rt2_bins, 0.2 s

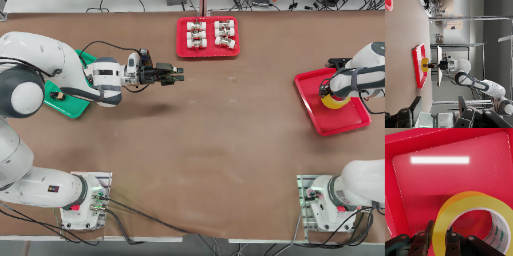R 433 -572 63, 1 -1 -100, 1 -100 1, 19. L 454 97 228, 1 -100 0, 0 0 100, 52. Camera -53 32 1047, 32 2 -95, 0 -100 -2

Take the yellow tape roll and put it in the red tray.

0 128 128 124 128 128 128 255 128 128 128 128 128 128 97
